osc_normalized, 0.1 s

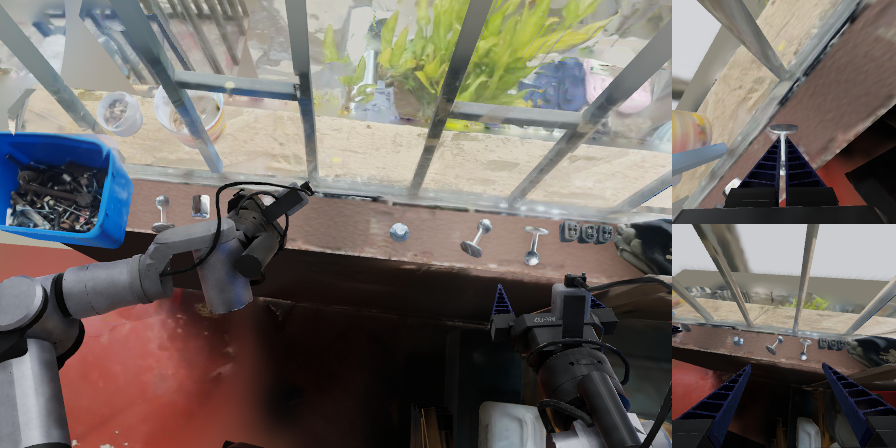R 436 -317 191, 78 21 -59, 28 -96 2, 103. L 504 128 25, 56 -7 -83, -59 -74 -34, 9. Camera 240 -55 1071, 25 6 -97, 22 -97 0

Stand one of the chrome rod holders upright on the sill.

[0.000, 0.000, 0.000, 0.000, 0.000, 0.000, -1.00, -0.016, 0.010, 0.017, 0.133, -0.062, -0.214, 1.00]
